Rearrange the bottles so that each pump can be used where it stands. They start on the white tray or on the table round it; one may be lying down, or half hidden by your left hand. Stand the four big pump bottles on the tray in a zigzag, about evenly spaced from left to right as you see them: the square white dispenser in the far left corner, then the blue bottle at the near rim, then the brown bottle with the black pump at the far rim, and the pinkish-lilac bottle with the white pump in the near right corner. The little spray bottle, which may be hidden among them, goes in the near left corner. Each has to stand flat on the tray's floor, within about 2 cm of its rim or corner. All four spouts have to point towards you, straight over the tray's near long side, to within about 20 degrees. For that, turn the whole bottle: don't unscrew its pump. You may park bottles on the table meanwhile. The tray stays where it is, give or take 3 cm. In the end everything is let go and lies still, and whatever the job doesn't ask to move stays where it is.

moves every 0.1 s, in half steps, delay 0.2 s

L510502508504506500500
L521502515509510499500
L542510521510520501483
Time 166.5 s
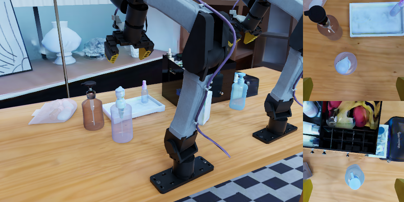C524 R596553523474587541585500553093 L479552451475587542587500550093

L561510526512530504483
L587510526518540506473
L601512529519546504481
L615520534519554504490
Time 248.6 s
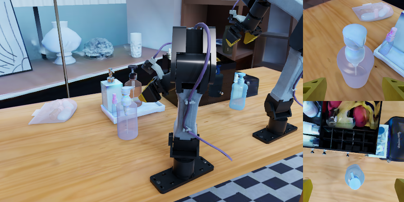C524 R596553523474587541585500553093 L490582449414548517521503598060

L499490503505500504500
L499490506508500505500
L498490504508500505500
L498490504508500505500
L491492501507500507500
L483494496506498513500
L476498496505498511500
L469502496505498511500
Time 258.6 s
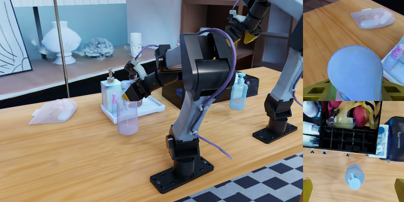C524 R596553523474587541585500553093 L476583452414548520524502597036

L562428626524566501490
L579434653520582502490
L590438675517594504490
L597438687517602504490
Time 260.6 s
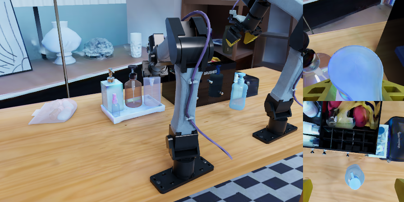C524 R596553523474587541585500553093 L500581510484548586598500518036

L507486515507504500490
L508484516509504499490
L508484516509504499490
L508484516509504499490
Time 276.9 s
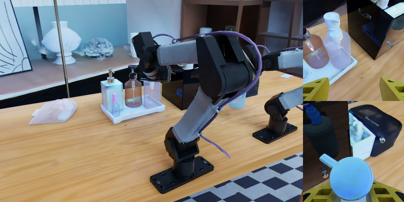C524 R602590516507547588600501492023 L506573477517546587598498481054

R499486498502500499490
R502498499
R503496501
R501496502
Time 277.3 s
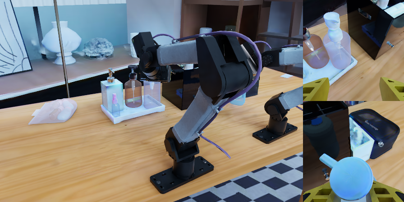C524 R602588516507548588600501492023 L506573477517546587598498481054

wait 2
R497482499504502502490
R496466498505502504490
R489466490504500502490
R479462485505500504490
R468472475504496502490
R462484469503496501490
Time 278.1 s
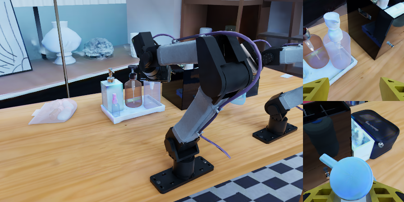C524 R600586514505547588600500495023 L506573477517546587598498481054

R445488461503488501490
R432486455504482502490
R396492447503460508490
R371498441500442512490
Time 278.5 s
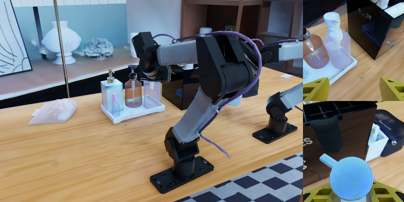C524 R590586507494548588600497508023 L506573477517546587598498481054

R364486444502426518490
R361474443502414522490
R376474452503408517490
R386464458508406516490
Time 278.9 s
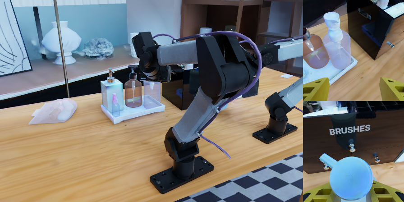C524 R572586499465548580592500540023 L506573477517546587598498481054

R404464463511410514490
R413468462513412513490
R421478460511412510490
R425486459510414508490
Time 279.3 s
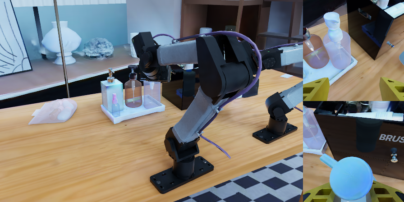C524 R561585495437546562571502571023 L506573477517546587598498481054

R431468461512416511490
R434450461515416517490
R442450463515422517490
R447444464514426519490
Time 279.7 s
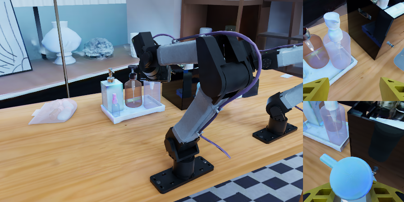C524 R556586494421547540545500589023 L506573477517546587598498481054

R453446466515432521490
R459450469514438522490
R469478470510450520490
R478504472505460516490
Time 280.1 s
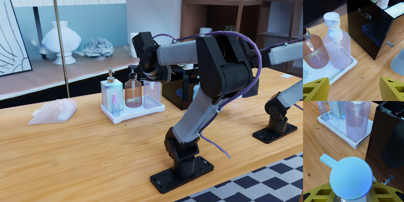C524 R552588492414549518521500598023 L506573477517546587598498481054

R481508477505472516490
R486514481504478514490
R487504487504484514490
R485492491505486516490
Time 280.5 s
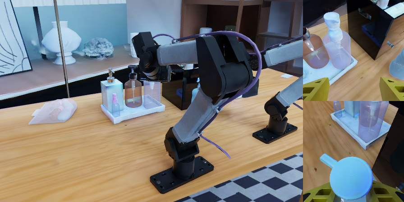C524 R551593489413548508510501600023 L506573477517546587598498481054

R488490491504488514490
R490492492503490512490
R495498492499494506490
R497504492496496500490
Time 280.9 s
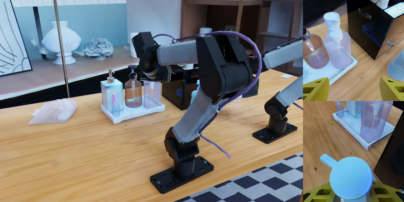C524 R550593489411546507508499600023 L506573477517546587598498481054

R497504492494496499490
R497504492494496499490
R497504492494496499490
R497504492493496500490
R496504490494496501490
R496504490493496500490
R497504492496496500490
R497504492496496500490
R497504492496496500490
R497504492496496500490
R497504492494496501490
R499504491493496500490
R497504492494496499490
R497504492496496500530
R497504492496496500530
R497504492496496500524
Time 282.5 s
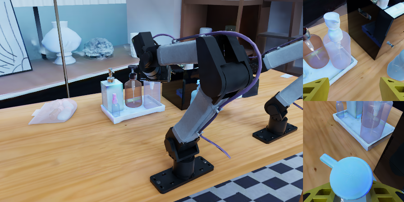C524 R550593489411545507508499600026 L506573477517546587598498481054

R497504492496496500500
R497504492496496500500
R497502492
R503486493
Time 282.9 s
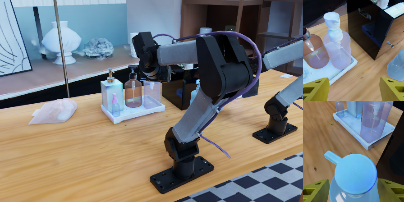C524 R550594489411546507508499600052 L506573477517546587598498481054

R508472495496498505500
R519460488499494506500
R527444486504490510500
R540436485504490510500
